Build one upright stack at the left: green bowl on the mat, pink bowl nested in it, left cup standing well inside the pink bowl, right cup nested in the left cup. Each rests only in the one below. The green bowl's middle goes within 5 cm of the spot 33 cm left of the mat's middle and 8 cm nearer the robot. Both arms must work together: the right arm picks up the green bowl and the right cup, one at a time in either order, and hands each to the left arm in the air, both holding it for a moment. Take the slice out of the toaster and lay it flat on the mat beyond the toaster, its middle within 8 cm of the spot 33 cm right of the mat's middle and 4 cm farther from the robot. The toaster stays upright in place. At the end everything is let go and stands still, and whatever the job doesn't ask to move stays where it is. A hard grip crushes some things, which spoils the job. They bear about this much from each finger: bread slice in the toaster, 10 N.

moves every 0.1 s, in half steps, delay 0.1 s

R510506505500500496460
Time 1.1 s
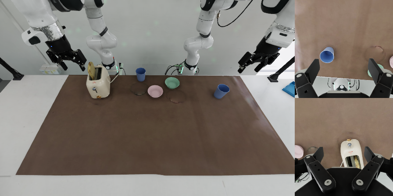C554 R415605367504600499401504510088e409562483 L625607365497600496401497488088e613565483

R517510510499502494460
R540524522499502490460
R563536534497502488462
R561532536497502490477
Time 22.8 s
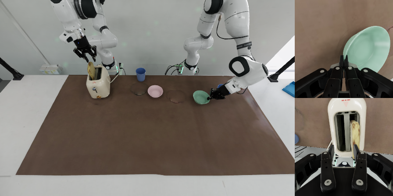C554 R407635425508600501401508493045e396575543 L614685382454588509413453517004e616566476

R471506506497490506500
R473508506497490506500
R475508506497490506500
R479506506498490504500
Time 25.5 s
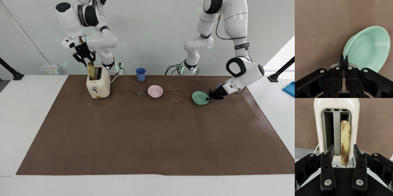C554 R401646425500600499401500484045e398576546 L614689384456590508412456516004e616566477

R498542498 L499520488
R496522498 L499516486
R496510496 L499516486
R496504496502504498471 L499516486498502502525
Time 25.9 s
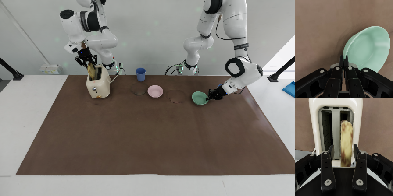C554 R401652426500600499401500484045e398576546 L614690384457590508412456516004e616566477

R496502496502504498470 L499514486498502502525
R496502496502502498471 L499514488500502502524
R498502496502502498487 L497510488500502502510
R498502496 L501496488
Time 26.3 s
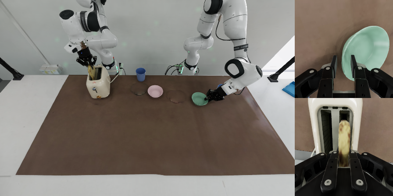C554 R401652426500600499401500484016e398576546 L614692384457590508412456517029e616567476

R501502494 L505482486
R501500494 L517456487
R503500494 L527436492
R502488496 L522424502502496504500
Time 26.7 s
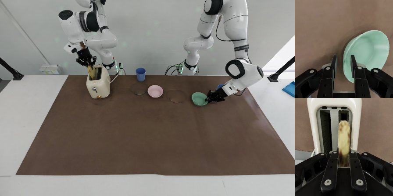C554 R401652426501600499401501485016e398576545 L614691381457590508412456518028e616567475

R502476496 L517418512502492502500
R502452498 L486422527502490500505
R504430500 L456426538504488500505
R504422502 L428438546504488498505
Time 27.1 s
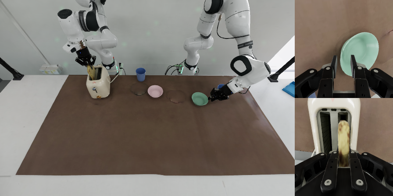C554 R400650425501600499401501485016e398575545 L615682380455589506412455517031e616566478

R506420503 L409452552504488498500
R508428505 L403462558504488500500
R509428507 L403472556502486500500
R511428507 L409476554500486500500
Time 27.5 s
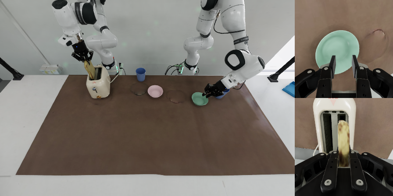C554 R399640424501600499401500485016e397575545 L602676383455589507412454515033e613564485

R514424505 L409480552500486498500
R516428503504500496500 L409482552500486498500
R518432502505500492500 L409484552500486498500
R520436502505500490500 L409486550500486498500
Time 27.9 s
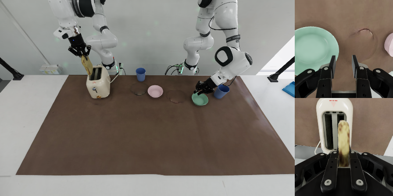C554 R399630425500600498401499486016e397575544 L588675388455589505412454512033e610563492

R527448490505500484500 L411488550500484498500
R532458479506500478500 L413490551500484498500
R537468469506498472500 L413492551500486500500
R530476477506498478500 L444492541500488500500
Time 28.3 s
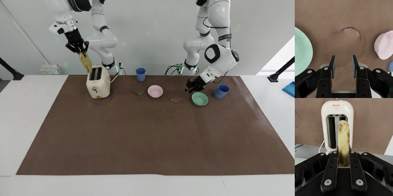C554 R400624422506600498401505487016e397573540 L571675393454589504412454508033e608563497

R535486463508496477500 L444494539500488498500
R543494448506496476500 L440496539500486498500
R550498430504496472500 L426498542500486498500
R554500414504496472500 L420502545500486498500
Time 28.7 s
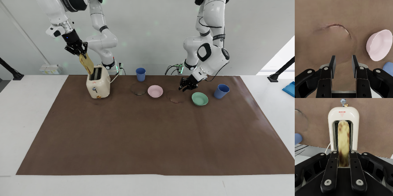C554 R404624415515599500402515488016e396569533 L561675396454589503412454506033e606563500

R554502408504496472500 L422504547500486498500
R555500404504498472500 L426506546500486498500
R545496426504498478500 L451502536500488498500
R543492425502498478500 L461504531500488498500
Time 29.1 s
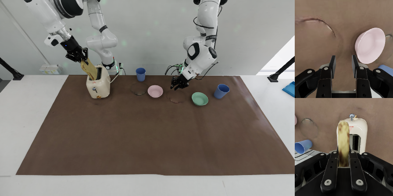C554 R409626404524597502404524489016e396565522 L548677400454589502411454504033e605563501

R547486422502496476500 L465508527500486500500
R552484414500496474500 L462512527500486500500
R542484429500496478500 L470512523500488500500
R543490425500498476500 L474516520500488498500
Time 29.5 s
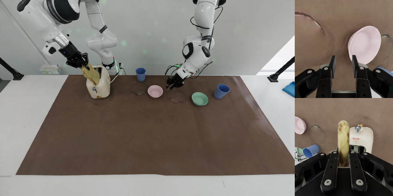C554 R413627393532595503406532490016e398562510 L541679403454589500411454502033e604563501

R547492420500498472500 L477520514502488498500
R545492424500498472500 L481520512502488498500
R543508421500498474500 L485520511504488500500
R545522420500496474500 L489518507504486500500
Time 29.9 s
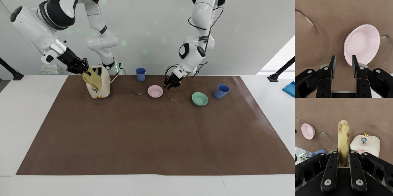C554 R418629382543590504410543491016e400561498 L537681405454589498411454500033e603563501

R547532418500496472500 L495514506502486500500
R538522437500496478500 L497510506502488500500
R536530439500498480500 L499506508502490498500
R537534439498498478500 L501504508502492498500
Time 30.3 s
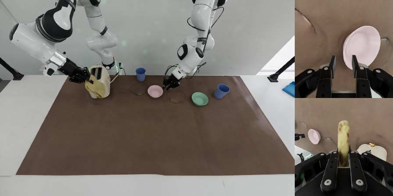C554 R422635373550586506414550492016e403562487 L536683404454589497412453497033e603563499

R542542435498498474500 L503502508502492498500
R535532449498498478500 L503502508502494498500
R531538447498498478500 L503502506
R531542445498500476500 L503500506
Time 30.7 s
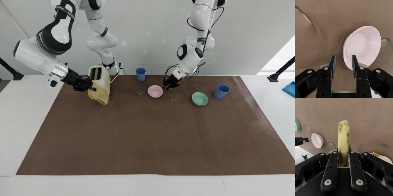C554 R425643366557582507418557493016e406564477 L536683405454589497411454495033e603563499

R534550439498500474500 L504498504
R526538450498500478500 L504496502
R525544448498500478500 L502496502
R527546446496500476500 L502494502
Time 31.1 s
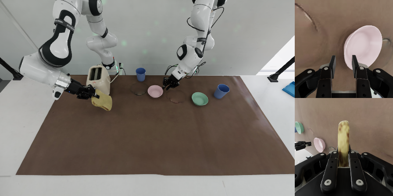C554 R428653360564577507423564494016e408567468 L536684405454589497411454494033e603563499

R529552442496500472500 L502494502
R524538452496500476500 L502494502
R524536456498498476500 L502496502
R526528458498498474500 L502498502
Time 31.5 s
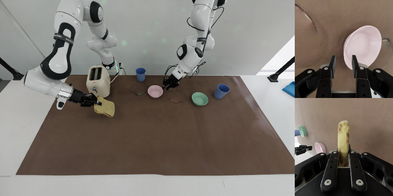C554 R430663354570572507429570495016e410572458 L536683405454589497411454494033e603563500

R527520462498498472500
R525514466498498474500
R523508470496498474500
R523502472496500474500
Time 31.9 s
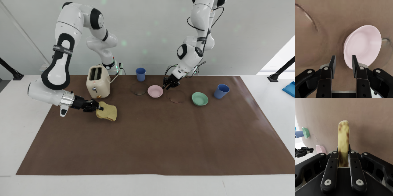C554 R432671351575566507434575497016e410577451 L536683405454589496411454494033e603563500

R522494476496500474500
R520492478496500476500
R520490480496498478500
R518484481496498480500
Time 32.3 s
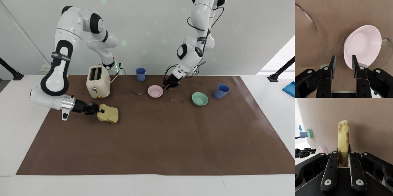C554 R433674349579560507440580498016e410580447 L536683405454589496411454494033e603563500

R520484480496500474500
R520484480497500466500
R518484481497500468500
R512484483496500476500
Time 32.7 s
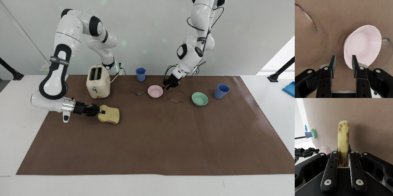C554 R434676348584554508446584498016e409583444 L536683405454589496411454494033e603563500

R512480483496500482500
R516472483493500485500
R517466485493500487500
R517466487493500487500
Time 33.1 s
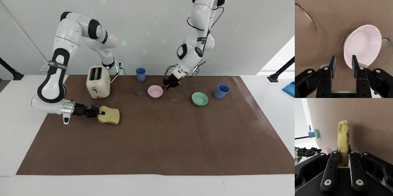C554 R434677347586550507450587499016e407585441 L536683406454589497411454494033e603563500

R511472491495500490500
R504482496497500494500
R502492500
hold
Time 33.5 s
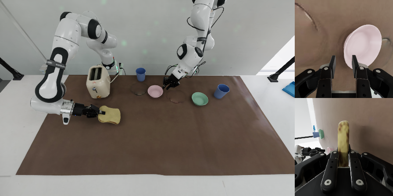C554 R435674346588547507453588497016e407585441 L536683406454589497411454494033e603563500

hold
hold
hold
hold
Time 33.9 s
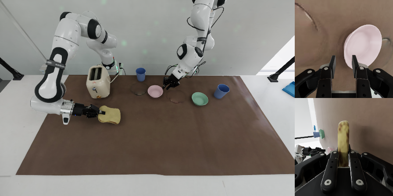C554 R435673346588546507454589497016e407585441 L536683406454589497411454494033e603563500

hold
R500510502 L496506498
R500520502 L494512499
R500538502 L484530499
R500556502 L476546498
R500558498 L470556495
R500554496 L468560493
R499538494 L471550491
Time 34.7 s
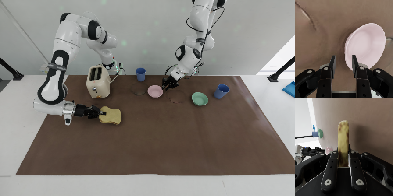C554 R436678347588546507454589497016e407586440 L535687406456590497410456495033e602563497

R499522494 L473538490
R497512492500502500529 L477522486497498506500
R497508492498502500529 L481512486497498506500
R489514491498502502528 L483506486497498506467
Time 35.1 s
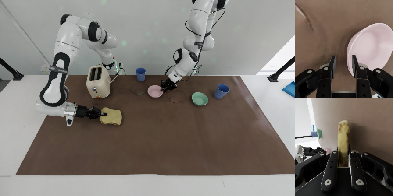C554 R436681347589546507454589497023e407587439 L533692407457590498410457494033e601564492

R483522492500500502516 L485504489497498506467
R471532491 L485506489497498506469
R461538493 L485506491497498506486
R453538492 L489508493
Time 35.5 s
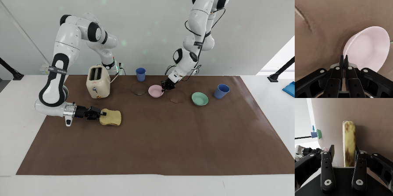C554 R434682346589546506454589497045e406588438 L532692406456590497411455493004e601564492

R449534489 L492510495
R447520491 L496498496
R445508491 L498488498
R446490493500494502500 L504466498500504500497
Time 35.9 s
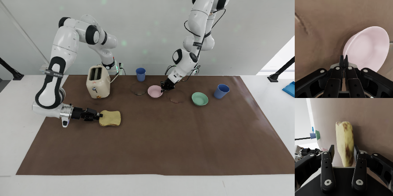C554 R427685345589545504455589497045e403590437 L531692405454589496412454493004e601564491

R446478495500492504500 L510444499500508500497
R459468510490478505500 L535428493500512500497
R470464523481466506500 L567418488500514498497
R493468539477462508489 L598426485498512496497
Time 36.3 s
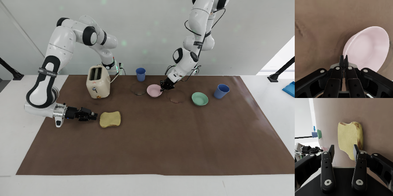C554 R421681345590544505456590492045e400591436 L530688404453588498412452496004e601564492

R511474553477464508489 L612440484498512496497
R522476564479466508490 L615452488498512496497
R539480578479466508500 L613464490498512496497
R550482591479468506500 L611470490501512494497
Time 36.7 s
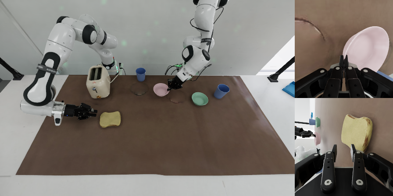C554 R422676349587547514458587474034e401589438 L543681399452588500412452500004e604563496

R557486599479470506500 L611474490501512494497
R543492580485478507500 L585476497500510496497
R543494580485480509500 L583476497500510496497
R543496582483478509500 L587478498500512496497
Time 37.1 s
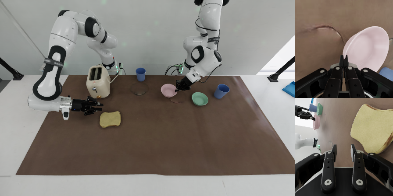C554 R431673360585548522463583458034e404582445 L557679395452588501412452504004e606563496

R548496591479474508500 L599478493501512494497
R538498576483480509500 L583480497502510496497
R539496578483480509500 L587482496502510496497
R541494582481478508500 L589486494502510496497
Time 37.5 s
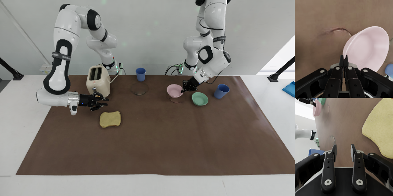C554 R438672368582550526468579448034e407577451 L567678393452588502412452508004e607563496

R546494590479474508500 L599488489504512496497
R534496573483480509500 L581492493504510496497
R536496575483480509500 L583494489504510496497
R537496580481478508500 L585496489504510496497
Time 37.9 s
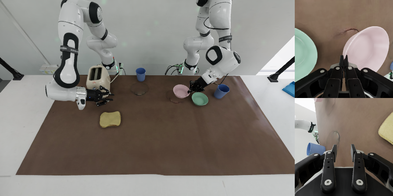C554 R445671377579553530473574438034e409572458 L578677390453588503413452512004e609563494

R542496588477474508500 L598494487505512494497
R532496571481480508500 L581494493506510497497
R536494573481480508500 L583494491506510497497
R535492577479478508500 L585494491506512497497
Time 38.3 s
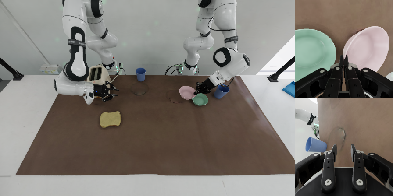C554 R453669387576556533480568430034e410568466 L588677387453588505413453515004e610563490

R541494586477474508500 L595496488504512496497
R530496571481480508500 L579494495504510496497
R532496571481480508500 L573496496506510497497
R534494575479478508500 L568496500506510497497
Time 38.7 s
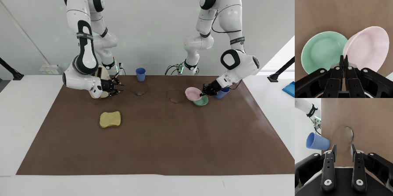C554 R460668396572560536488562422034e410565475 L599677384453588506414453518004e613564485

R539494582475474508500 L570494498506512497497
R528496567479480508500 L560494503506510497497
R530494569479480508500 L556494505506510497497
R532494571477478506500 L550496506506512497497
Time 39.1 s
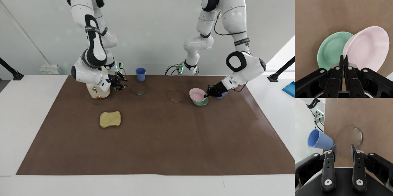C554 R468667406567564538497553415034e410562484 L606678381453588508414453521004e614565481

R539494578475474506500 L550496506506512497497
R527496563479480506500 L543494510506510497497
R528498567479478508500 L539496511504510496497
R530498569477478506500 L533496513505510494497
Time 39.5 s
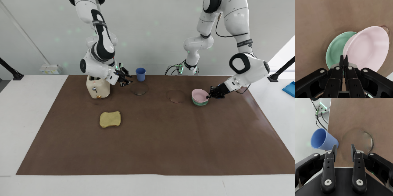C554 R475666414564567539505547412034e409561491 L609679380454588510415453524004e615566478

R538498574473474506500 L531496515505512494497
R525498558479480506500 L529492517506510497497
R523500554477480506500 L525490516506508497497
R518500548477480506500 L524490518506506497497
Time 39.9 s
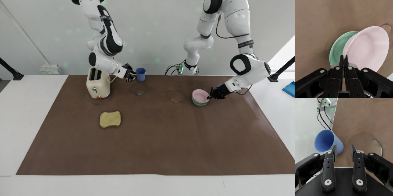C554 R482665423559571539515539409034e408561498 L610680380454588511416453528004e616566476

R516504544475478506500 L524488518506504497497
R515504539478480504500 L524488518506504497497
R509504533478480504500 L524488518506504497497
R506504527480480504500 L521488514
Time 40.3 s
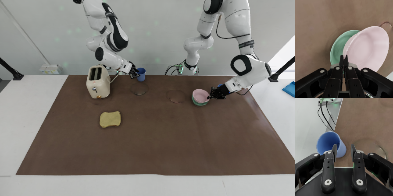C554 R487666429555574538524530408034e407561502 L611680381455588513416453528004e616567476

R502504520480482504500 L511492509
R500504518482482504500 L503496506
R499506516482484504500 L498498504
R495504514486488505500 L498498504
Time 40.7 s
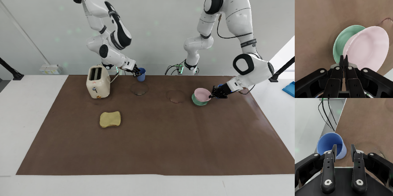C554 R489666432552577538532524408034e407561504 L614679382456588515416453528004e616567476

R495506512478480504500 L498498502
R495508512469470505500 L498498502
R495504510473474506500 L498498502
R493500507482484504500 L498498502
